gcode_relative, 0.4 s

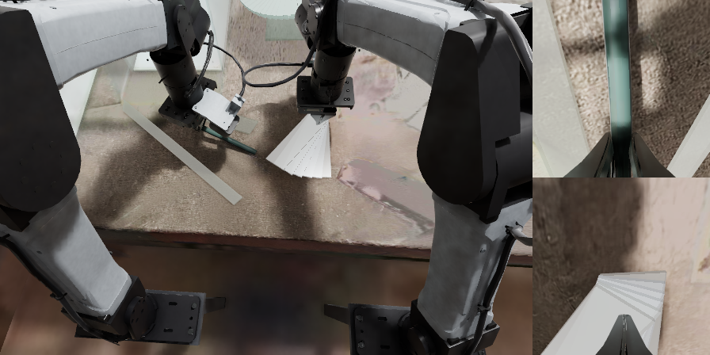R 393 -71 33, 1 0 -100, 1 -100 0, 0. L 364 177 39, 1 3 -100, -93 36 0, 12. Camera 46 4 525, 39 5 -92, 6 -100 -3

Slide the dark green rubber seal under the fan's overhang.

T2 G91 G1 X0.2 Y0.4 Z-6.0 A-0.1 B-0.2 C0.1 S7.2
